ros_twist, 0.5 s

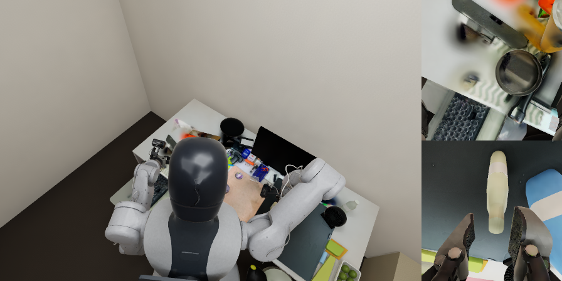R 268 -431 142, -2 1 -100, 95 -32 -2, 35. L 459 241 231, 80 -12 -58, -16 -99 -2, 121. Camera -171 -49 1332, 57 3 -82, 9 -100 3

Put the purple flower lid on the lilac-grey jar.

right_twist: {linear: {x: 0.095, y: 0.101, z: -0.013}, angular: {x: 0.00, y: -0.01, z: 0.47}}
right_gripper: {position: 0.075}
left_twist: {linear: {x: 0.000, y: 0.000, z: 0.000}, angular: {x: 0.00, y: 0.00, z: 0.00}}
left_gripper: {position: 0.121}
